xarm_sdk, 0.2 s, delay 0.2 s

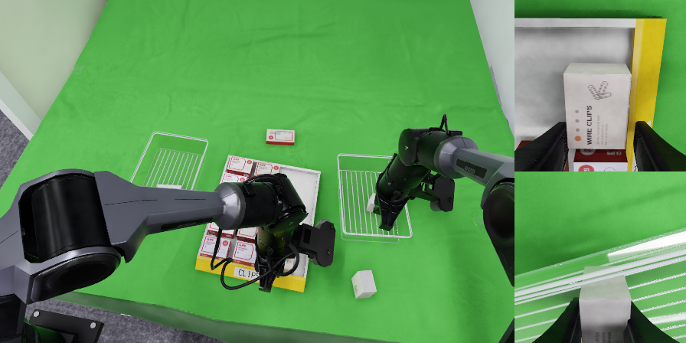R 369 -252 22, 2 -1 -100, -98 19 -3, 24. L 221 -36 40, 0 0 -100, -100 6 0, 44. Camera 12 -38 689, 51 8 -85, 15 -99 0
right.set_servo_cartesian([368.9, -252.1, 22.1, -178.5, -0.3, -100.9])
right.set_gripper_position(208)
left.set_servo_cartesian([221.0, -36.4, 40.2, 179.8, 0.3, -93.5])
left.set_gripper_position(371)

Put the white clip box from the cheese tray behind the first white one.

right.set_servo_cartesian([369.1, -251.8, 69.8, -178.5, -0.3, -100.4])
right.set_gripper_position(136)
left.set_servo_cartesian([221.6, -36.1, 73.1, 179.5, 0.0, -93.4])
left.set_gripper_position(368)
